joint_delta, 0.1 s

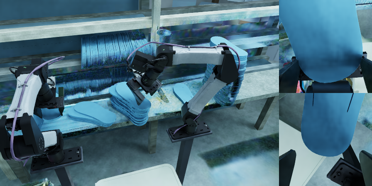R joints 70 65 63 -65 17 34, 106 -109 183, 41 25 -88, 54 -84 1, 86. L joints -4 44 52 -76 -1 0, 125 305 165, 38 -1 -93, -6 -100 -2, 80. Camera -607 107 780, 77 -21 -61, -26 -97 0

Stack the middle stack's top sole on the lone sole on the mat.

R500499497503501501501 L670485484542627715471
